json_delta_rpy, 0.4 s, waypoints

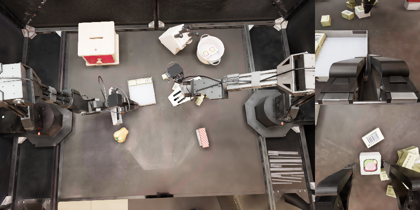R 92 -96 30, 17 12 -98, 54 -84 -1, 48. L 54 95 28, 10 -90 -43, -99 -11 1, 1. Camera -146 15 917, 22 -1 -98, -4 -100 0

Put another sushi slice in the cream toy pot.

{"right": {"position": {"x": 0.2, "y": 0.3, "z": -2.5}, "rotation": {"roll": -0.5, "pitch": 0.0, "yaw": -0.2}, "grip": 0.79}, "left": {"position": {"x": 0.2, "y": 0.6, "z": -0.7}, "rotation": {"roll": -0.2, "pitch": 0.0, "yaw": 0.1}, "grip": 0.00}}
